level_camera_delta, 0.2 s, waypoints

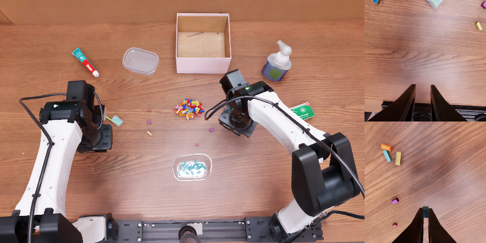R 159 840 279, -1 100 2, 84 2 -54, 5. L -232 769 201, 1 100 -1, 100 -1 6, 19. Camera 909, 0 94 34, 100 0 0

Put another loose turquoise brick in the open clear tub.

R468482476500510501497 L500500500500500500501
